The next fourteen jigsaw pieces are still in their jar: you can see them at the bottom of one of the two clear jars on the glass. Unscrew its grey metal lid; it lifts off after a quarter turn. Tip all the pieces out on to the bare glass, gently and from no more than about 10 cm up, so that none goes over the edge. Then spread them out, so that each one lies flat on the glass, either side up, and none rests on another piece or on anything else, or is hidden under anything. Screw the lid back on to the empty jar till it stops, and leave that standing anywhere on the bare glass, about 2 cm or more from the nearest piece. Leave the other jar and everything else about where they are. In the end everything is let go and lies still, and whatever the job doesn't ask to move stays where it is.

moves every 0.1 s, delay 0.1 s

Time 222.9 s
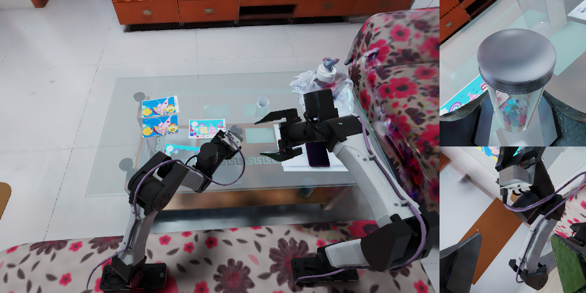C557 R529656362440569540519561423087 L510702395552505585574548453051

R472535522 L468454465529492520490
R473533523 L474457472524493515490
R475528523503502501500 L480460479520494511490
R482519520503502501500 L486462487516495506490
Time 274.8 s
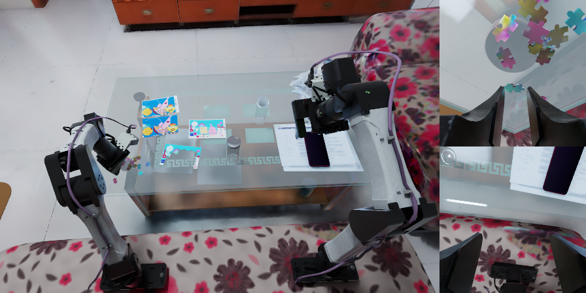C557 R568650363491587548598499520085 L398717366513599509574496433028

L507471504501502501500
L516476505502504501500
L530485508502506502500
L537489511503507502500
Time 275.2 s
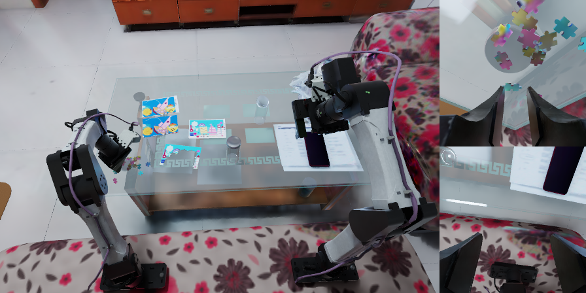C557 R568650363491587548598499520085 L403714369513599508571496430028

L526493507503504502500
L510494505504501503500
L495489504505498503500
L490486504505497503500
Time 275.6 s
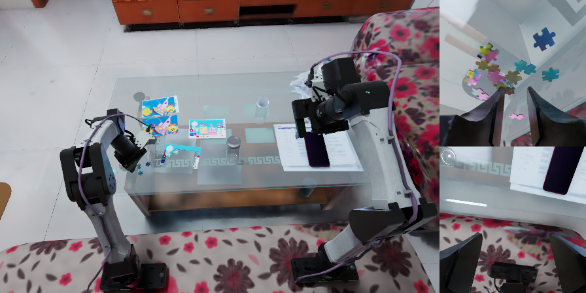C557 R568650363491587548598499520085 L413717370515599505566494425028

L490486503505497503500
L490486503505497503500
L490486503505497503500
L490486502505497503500
L490487503504498503500
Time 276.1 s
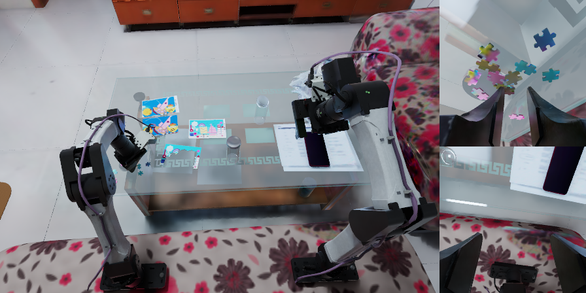C557 R568650363491587548598499520085 L413717370514599507566496425028

L492487502503498502500
L494490501502499502500
L496494501
L498496501
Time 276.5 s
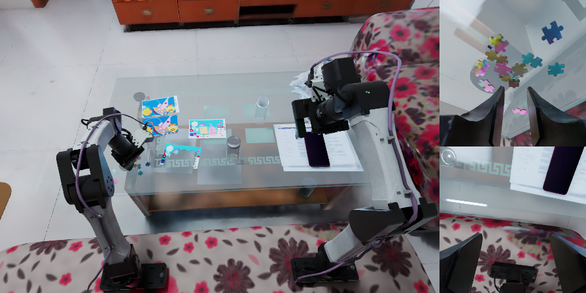C557 R568650363491587548598499520085 L411714370513599510568499426028

L499498501
hold
hold
hold
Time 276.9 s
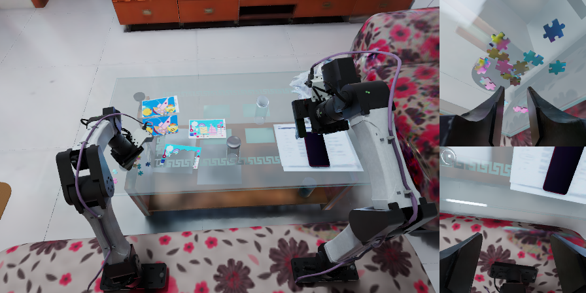C557 R568650363491587548598499520085 L411714370512599510568499426028

hold
hold
hold
hold
L501501498
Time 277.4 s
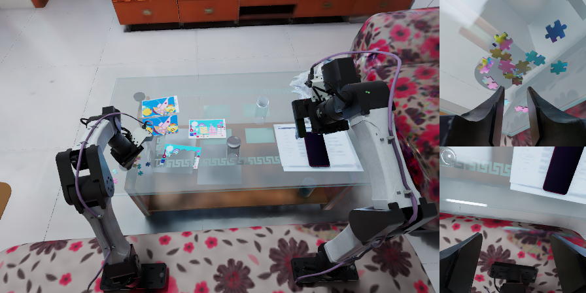C557 R568650363491587548598499520085 L410713371512599511568500427028

L501501498
L499506496
L498510494
L498516494
L498521494
L499523496
L499522499
L499519500
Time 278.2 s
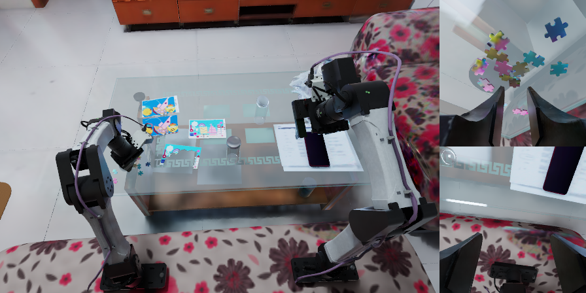C557 R568650363491587548598499520085 L410716370512599510568499427028

L499517499
L499516498499501500495
L499515497499501500495
L500512497499501499495
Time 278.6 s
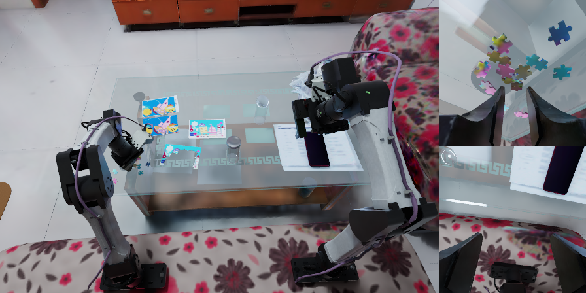C557 R568650363491587548598499520085 L410717370512599512568501427024

L500510496499501499495
L500509497499501500495
L500508498499501500495
L500508498499501500495
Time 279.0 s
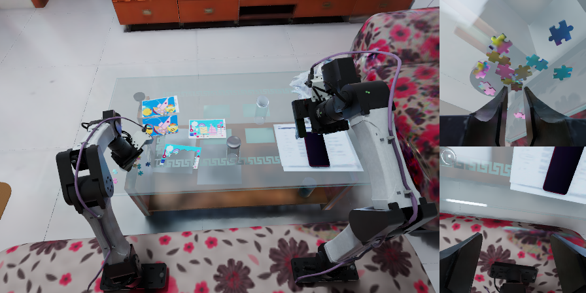C557 R568650363491587548598499520085 L410717370512599511568500427018

L500508498499501499495
L500508498499501499495
L500508498499501500495
L500508498499501500495
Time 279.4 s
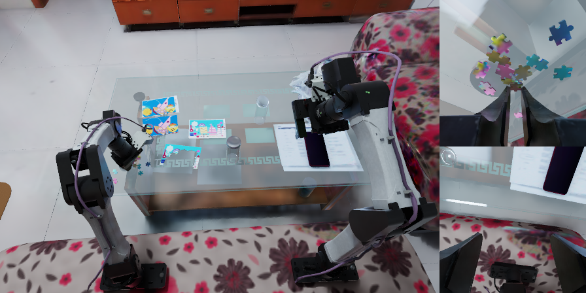C557 R568650363491587548598499520085 L410717370512599512568501427011

L500507498499500499495
L501507497498500499495
L501507497498500499495
L501507497498500499495
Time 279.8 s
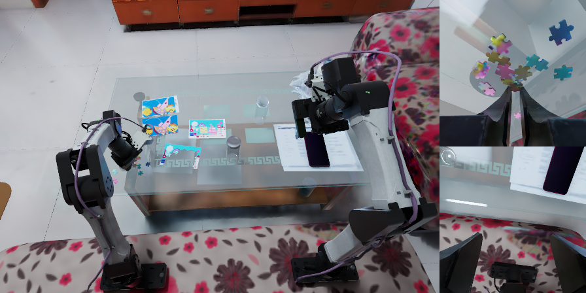C557 R568650363491587548598499520085 L410717370512599511568500427010

L501507497499500499508
L501507497
L501507497
L501507497
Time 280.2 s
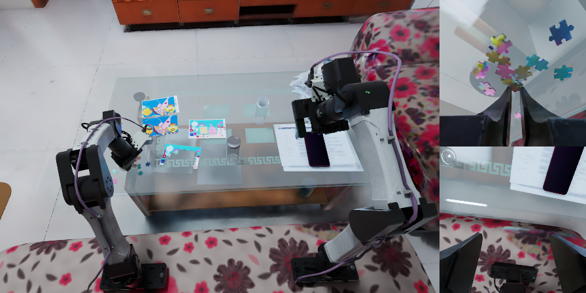C557 R568650363491587548598499520085 L410717370512599512568501427010

L501497497
L501487497
L502473494
L502459491
L505456479499500499500
L508456470
L510468466
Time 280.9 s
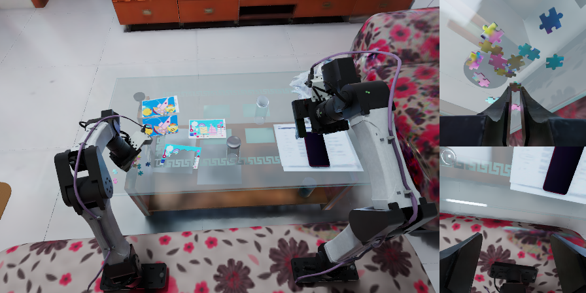C557 R568650363491587548598499520085 L410712366512599510568499427010

L511484463499499499500
L507503476
L504514489
L501514501503500500500
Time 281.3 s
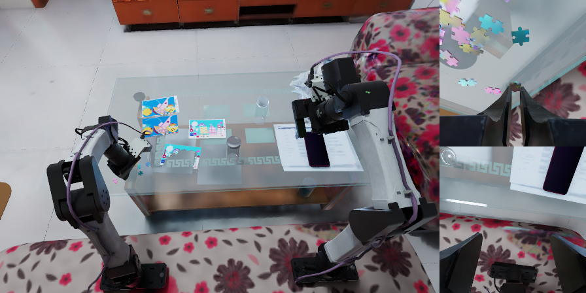C557 R568650363491587548598499520085 L412713355513599505568495427010

L500512507505500501500
L499507509505500501500
L499504508504500501500
L499500508503500500514
